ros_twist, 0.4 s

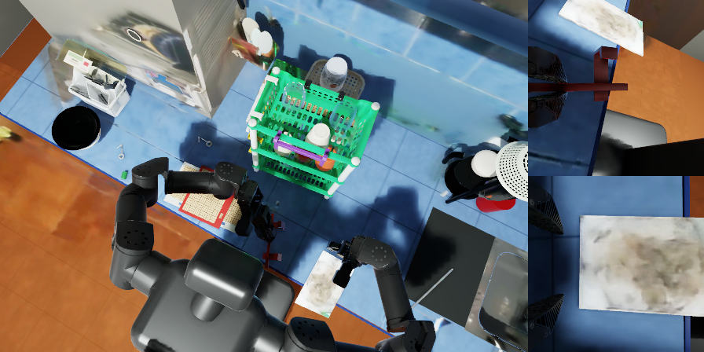R 330 -318 33, 0 0 -100, 3 100 0, 78. L 248 -40 72, -35 -52 -78, -32 85 -42, 12. Camera 124 -81 1435, 24 12 -96, 46 -89 0

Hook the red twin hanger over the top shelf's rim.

right_twist: {linear: {x: 0.000, y: 0.000, z: 0.000}, angular: {x: 0.00, y: 0.00, z: 0.00}}
right_gripper: {position: 0.078}
left_twist: {linear: {x: 0.001, y: -0.001, z: 0.001}, angular: {x: 0.00, y: 0.00, z: 0.00}}
left_gripper: {position: 0.000}
